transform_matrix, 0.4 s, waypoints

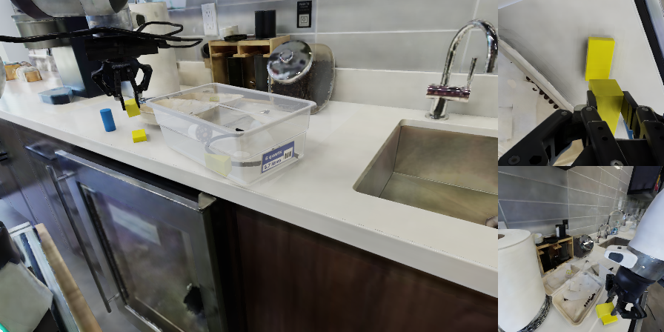R 373 283 91, 8 20 -98, -94 34 0, 30. Camera 79 -456 273, 60 65 -46, 71 -70 -6
matrix: -0.332 -0.940 0.076 0.373 -0.919 0.341 0.200 0.283 -0.214 -0.003 -0.977 0.091; gripper: 0.030

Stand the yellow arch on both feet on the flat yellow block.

matrix: -0.368 -0.926 0.088 0.363 -0.902 0.379 0.206 0.262 -0.224 -0.003 -0.974 0.063; gripper: 0.000
